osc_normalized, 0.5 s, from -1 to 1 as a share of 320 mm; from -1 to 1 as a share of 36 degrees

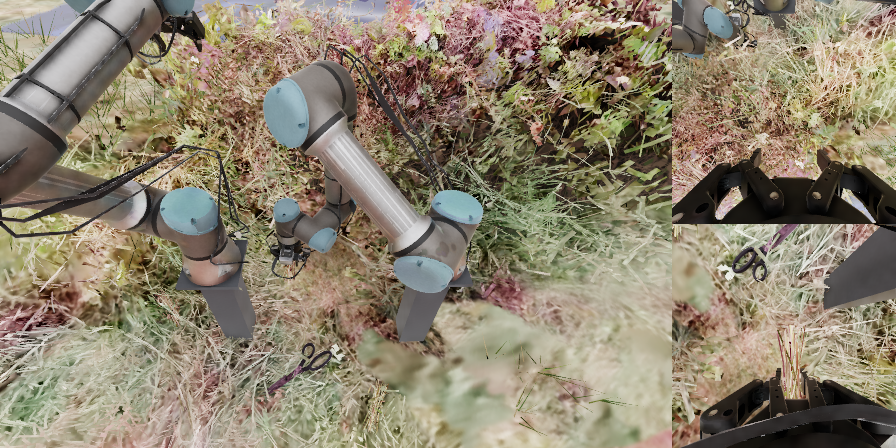R 164 124 453, 12 4 -99, 8 100 5, 32. L 372 365 1099, 48 -1 -88, 1 100 -1, 88. Camera -554 -6 1437, 68 -3 -74, -2 -100 1

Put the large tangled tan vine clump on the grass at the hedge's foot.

[-0.089, -0.132, -0.222, 0.014, -0.036, 0.001, 1.00, 0.000, 0.000, 0.000, 0.000, 0.000, 0.000, -1.00]
